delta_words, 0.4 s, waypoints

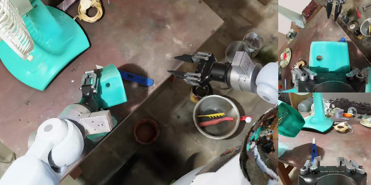R 97 1132 486, -79 49 36, 41 0 91, 42. L -88 1083 407, 25 69 68, 23 64 -73, 91. Camera 1218, 0 94 34, 100 0 0

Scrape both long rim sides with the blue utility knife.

R left 44 down 15 near 3 ccw 2 tipleft 1 close 1 L left 23 up 6 near 34 tipaway 3 cw 4 tipleft 7 close 41
